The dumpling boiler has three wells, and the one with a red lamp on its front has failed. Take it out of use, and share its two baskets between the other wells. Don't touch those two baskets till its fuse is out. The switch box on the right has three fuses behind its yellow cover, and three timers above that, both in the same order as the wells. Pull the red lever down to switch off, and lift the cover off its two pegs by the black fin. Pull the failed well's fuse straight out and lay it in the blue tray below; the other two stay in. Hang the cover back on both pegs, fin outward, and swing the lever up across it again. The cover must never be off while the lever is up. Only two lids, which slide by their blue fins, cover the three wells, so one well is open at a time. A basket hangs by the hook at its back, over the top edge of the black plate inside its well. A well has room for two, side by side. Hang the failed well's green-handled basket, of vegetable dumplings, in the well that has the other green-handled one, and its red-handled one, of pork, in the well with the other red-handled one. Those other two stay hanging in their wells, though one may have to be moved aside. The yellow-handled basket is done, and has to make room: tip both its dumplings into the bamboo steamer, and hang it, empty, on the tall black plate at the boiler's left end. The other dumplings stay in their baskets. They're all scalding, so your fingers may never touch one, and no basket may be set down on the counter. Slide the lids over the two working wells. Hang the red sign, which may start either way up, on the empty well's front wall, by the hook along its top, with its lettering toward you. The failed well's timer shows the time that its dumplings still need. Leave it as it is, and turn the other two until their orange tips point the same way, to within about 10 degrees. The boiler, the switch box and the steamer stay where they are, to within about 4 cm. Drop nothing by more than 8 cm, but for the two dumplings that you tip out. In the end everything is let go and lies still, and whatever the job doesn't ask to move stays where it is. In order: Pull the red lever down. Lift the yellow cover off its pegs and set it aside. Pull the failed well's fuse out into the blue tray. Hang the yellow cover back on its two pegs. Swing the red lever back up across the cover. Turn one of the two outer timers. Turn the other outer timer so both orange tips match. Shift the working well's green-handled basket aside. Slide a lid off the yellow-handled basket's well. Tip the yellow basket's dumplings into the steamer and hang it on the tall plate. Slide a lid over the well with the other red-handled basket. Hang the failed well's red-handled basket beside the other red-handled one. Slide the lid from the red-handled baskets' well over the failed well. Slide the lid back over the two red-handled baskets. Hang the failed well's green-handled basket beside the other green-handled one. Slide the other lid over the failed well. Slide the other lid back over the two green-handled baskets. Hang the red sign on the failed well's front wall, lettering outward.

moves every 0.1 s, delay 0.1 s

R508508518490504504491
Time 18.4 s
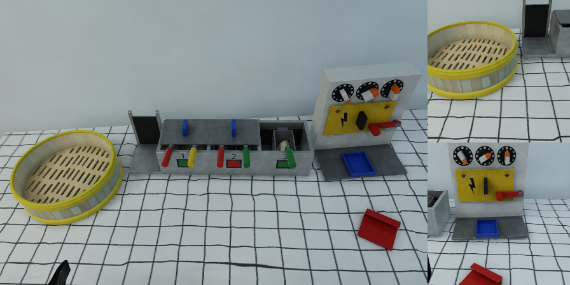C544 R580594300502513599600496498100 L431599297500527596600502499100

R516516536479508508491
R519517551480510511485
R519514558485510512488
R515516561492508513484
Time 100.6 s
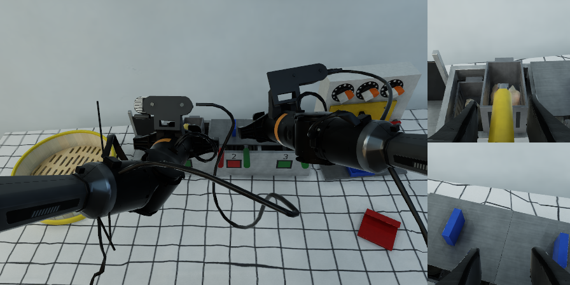C544 R519605373482557580597499522033 L480600364507543590600500493032

L499500501499501499469
L499500501499501499469
L499499500500500499484
L500499500500500500488
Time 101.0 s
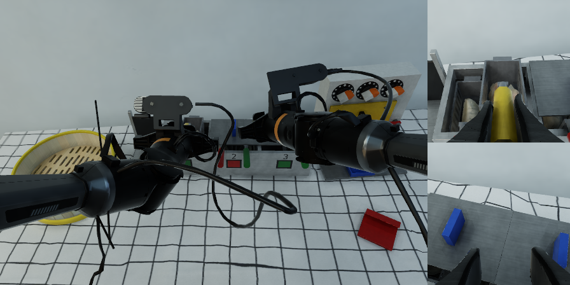C544 R519605373482557580597499522033 L480600365508544589600499492013

L500499499500500500488
L499499500500500500488
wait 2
L501488496505498500490
L502476493510497500490
L492469486516496499490
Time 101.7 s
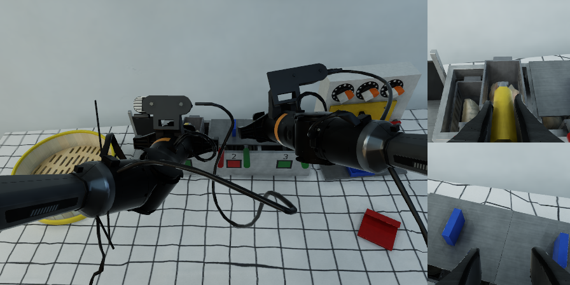C544 R519605373482557580597499522033 L480600364507543590600499492013

L482466480521497499490
L462476477517498499490
L448484476512499499490
L438490476507499499490
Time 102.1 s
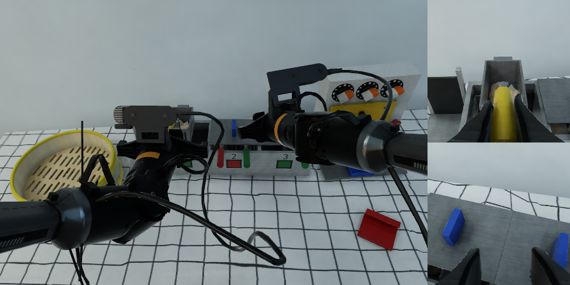C544 R519605373482557580597499522033 L473593357506529596600500493013

L435492477506498499490
L435496481504491499490
L436502484502485499490
L442506493500474499490
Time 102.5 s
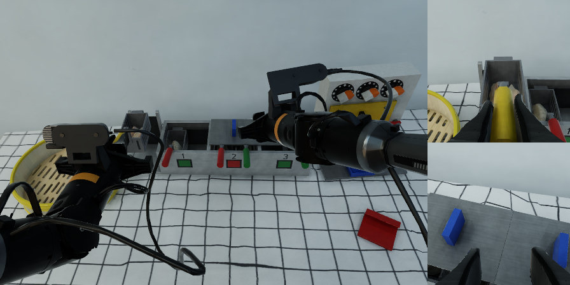C544 R519605373482557580597499522033 L451592350501525597600500500013

L446508501499466499490
L452509507498460500490
L458511509497458500490
L465510508496462501490
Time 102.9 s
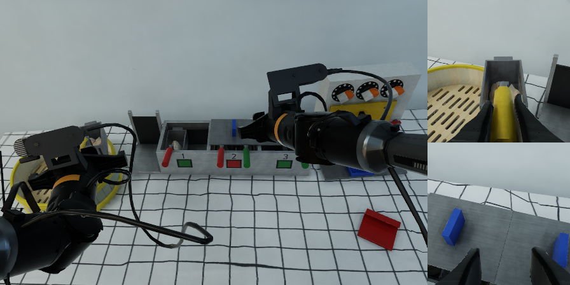C544 R519605373482557580597499522033 L434596350467529590594497535013

L470509506496466501490
L477507503497474502490
L483504501498481502490
L489501499499489502490
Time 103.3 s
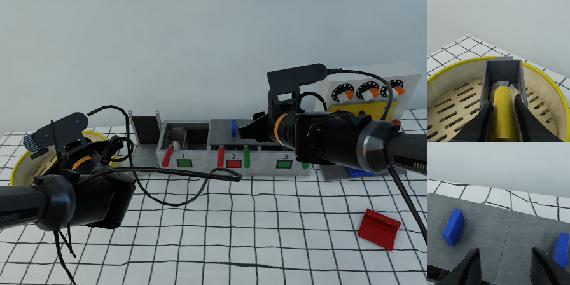C544 R519605373482557580597499522033 L426599353439533572576498565013

L493499498499494503490
L495498498500497503490
L496498499500497503490
L496498499500498503490
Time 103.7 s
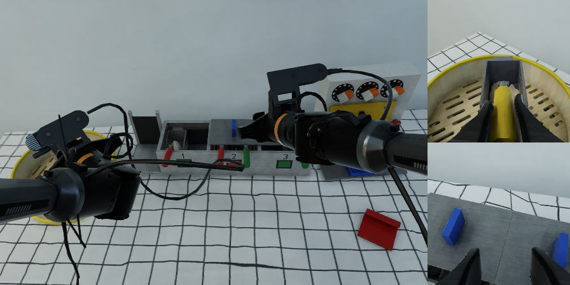C544 R519605373482557580597499522033 L425600353435534568572499569013

L496498499500498503490
L497499499
hold
hold
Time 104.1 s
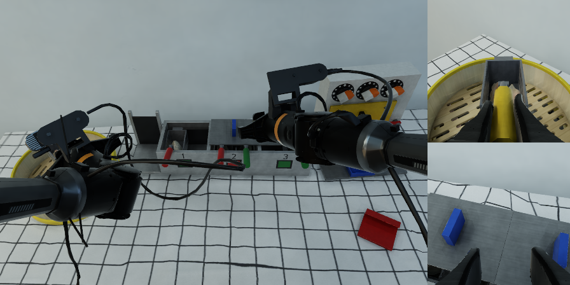C544 R519605373482557580597499522033 L424600353434533567571501570013

hold
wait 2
L500506501513494487490
L499512502525488474490
L498516503535484464490
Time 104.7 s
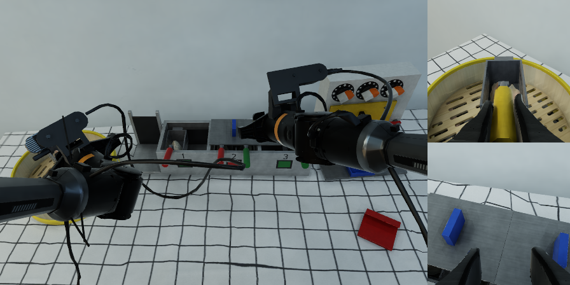C544 R519605373482557580597499522033 L424601353433532567568492572013

L498518504538483462490
L498519504539483461490
L498521503538483461490
L498521502538483461490
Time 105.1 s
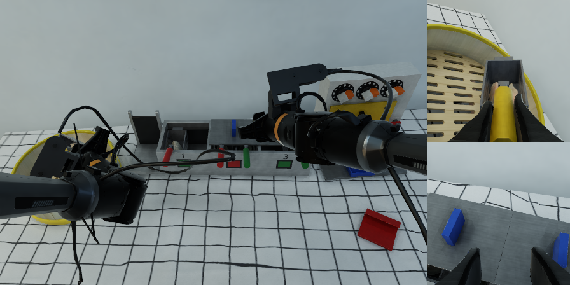C544 R519605373482557580597499522033 L423605354433532567543444570013

L498521502538483461490
L498515500535485463490
L498508499533486466490
L499504499531487468490
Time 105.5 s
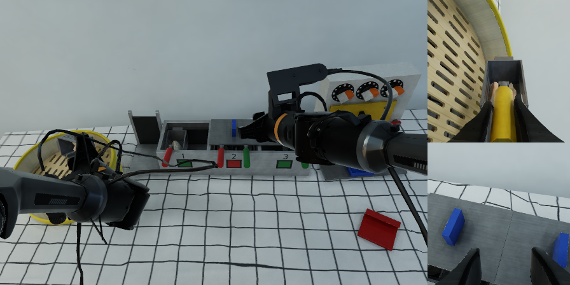C544 R519605373482557580597499522033 L422611355432531567493407536013

L500504499530487468490
L500504498529487468490
L500504498529487469490
L500504498529487469490
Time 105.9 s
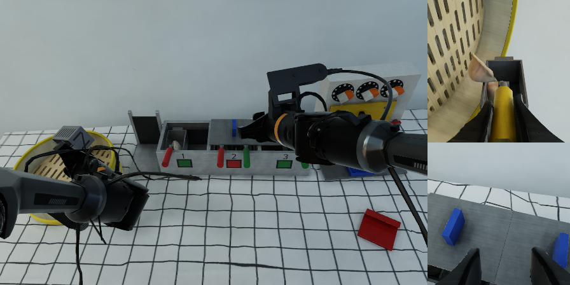C544 R519605373482557580597499522033 L422612355432531567457410498013

L500504498529487468490
L500503498527488471490
L500503498524489474490
L500503498517492480490
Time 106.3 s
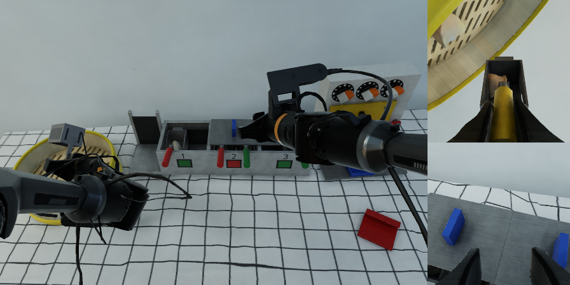C544 R519605373482557580597499522033 L423612355432531567434435463013

L500503498512494485490
L500503498507497492490
L500503498503499495490
L500503498
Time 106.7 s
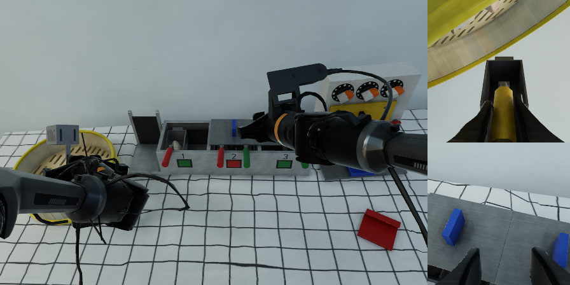C544 R519605373482557580597499522033 L423612355432531567429451450013

L500503498
L500503498
L500503498
L500503499
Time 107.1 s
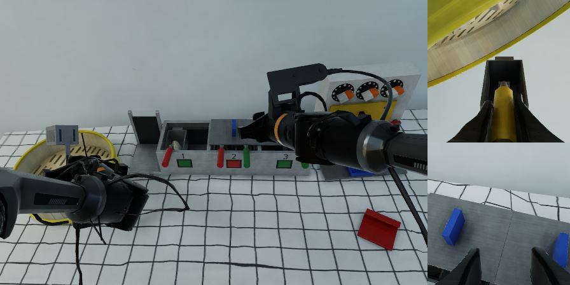C544 R519605373482557580597499522033 L423612355432531567429451450013

hold
hold
hold
hold
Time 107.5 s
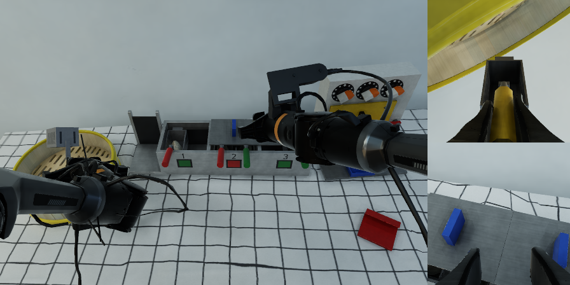C544 R519605373482557580597499522033 L422613354433532567428451450013

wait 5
L500494500486506514490
L500489500472513529490
L500486500462518540490
L500485500459519543490
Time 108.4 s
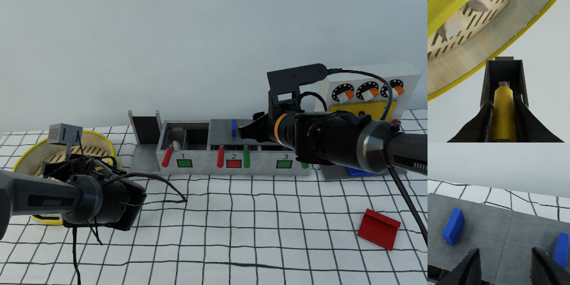C544 R519605373482557580597499522033 L422611354433532567435432467013

L501485500458519543490
L502484501458519543490
L505485501460521544490
L507485501462523545490
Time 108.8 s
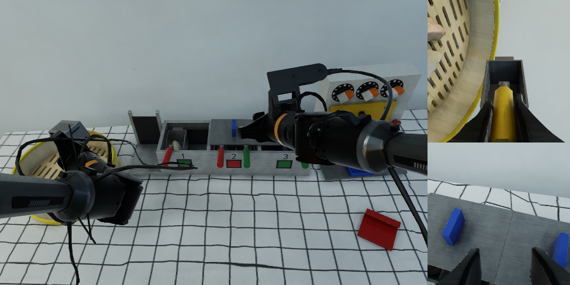C544 R519605373482557580597499522033 L422606354433531568474405518013

L511488502466526543490
L516490502470529542490
L524493502476533540490
L530494503480537538490
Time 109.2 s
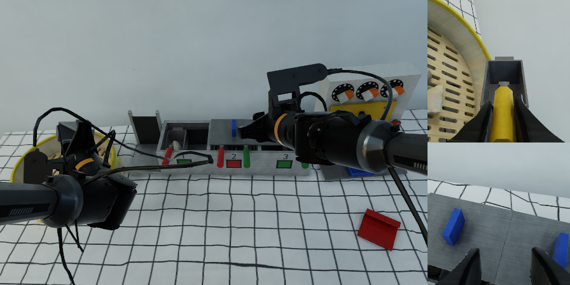C544 R519605373482557580597499522033 L424601354440528575528419552013

L536495503485540537490
L539496504488541537490
L540496503490541538490
L540496503492540539490
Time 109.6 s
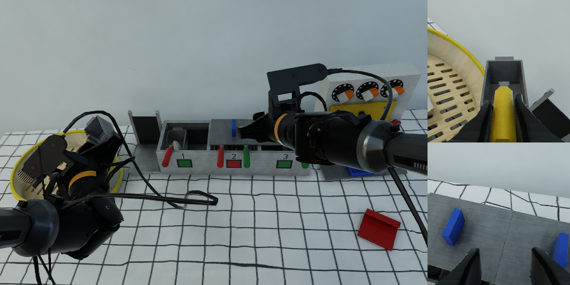C544 R519605373482557580597499522033 L436600355468525592577451540013

L538497504495537538490
L536498506497535537490
L526503513499524526490
L517506519500514516490
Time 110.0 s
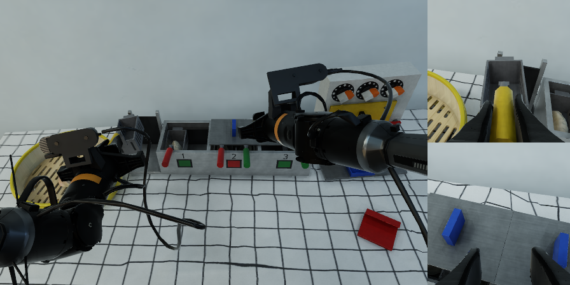C544 R519605373482557580597499522033 L448600357499525597599489504013

L508504517501505507490
L503502511501502503490
L501500506
L501499505
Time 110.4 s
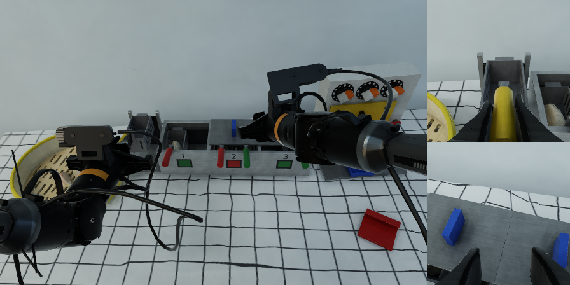C544 R519605373482557580597499522033 L450601360505526597600499495013

L501500504
L500499504
L500499503
L500498502
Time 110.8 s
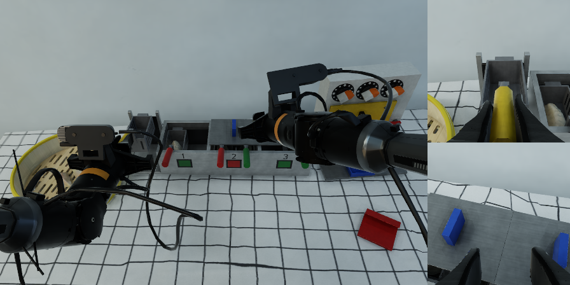C544 R519605373482557580597499522033 L451602361506526596600499495013

L500499502
hold
hold
hold
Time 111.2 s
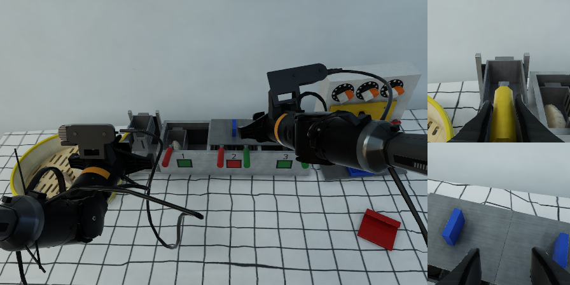C544 R519605373482557580597499522033 L451602361505526596600499495013

hold
hold
hold
hold
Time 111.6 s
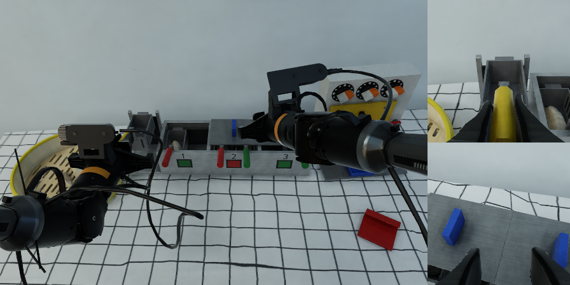C544 R519605373482557580597499522033 L451601362505525597600499495013

hold
L500500504
L500500509499499501490
L500504507
L499509504499500501490
L499513500500500501490
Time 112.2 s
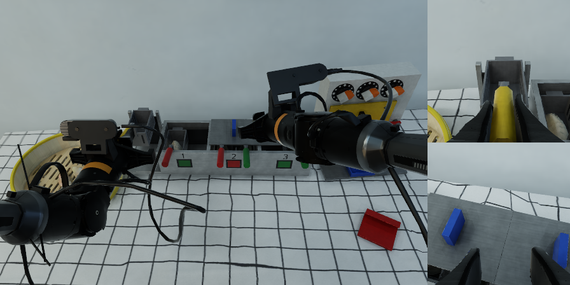C544 R519605373482557580597499522033 L451601364505524597600500495013

L499511499
L500509499502500500490
L500510499
L500507499
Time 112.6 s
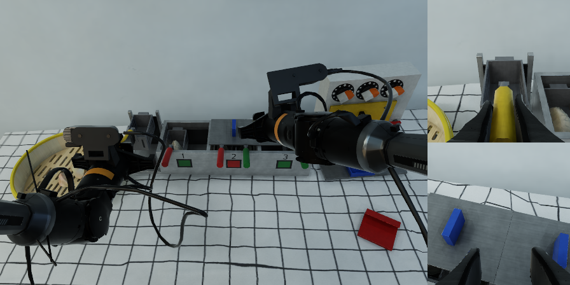C544 R519605373482557580597499522033 L450604364504523597600501496013

L501505499
L501504499
L500503499
L500503499
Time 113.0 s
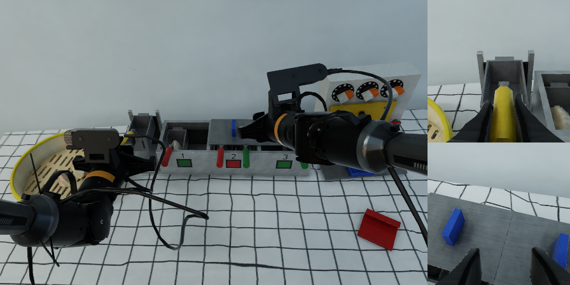C544 R519605373482557580597499522033 L450605364504523597600501496013

L500503499
L501503499
L501503499
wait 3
R485504503 L500500499501500500520
R470507505 L499500499501500500520
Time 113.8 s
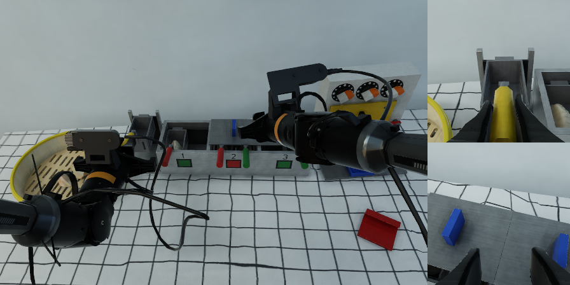C544 R519605373482557580597500523033 L450606364504523597600500496015

R463510507 L499495484500500500515
R466513507 L498491468
R477512506 L491487459
R484509504 L485486458
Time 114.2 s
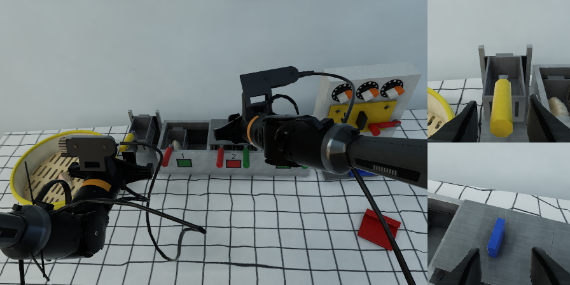C544 R507607374480556580597501524033 L450604358505522597600500495032

R493507503 L478492466
R498505503 L473497473
R501504502 L478499482
R501504502 L485498488
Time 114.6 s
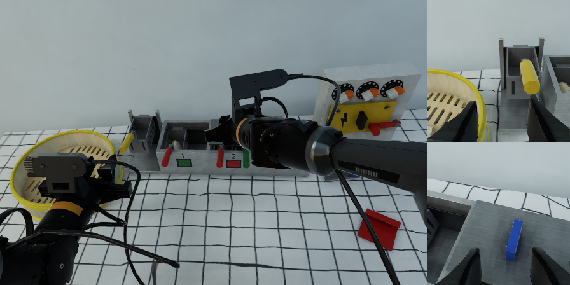C544 R503608374480556580597501524033 L442602346504523597600501496032

R501504502 L492497494
R501504502 L497497497
R501504502 L499498498
R501502501 L499499499
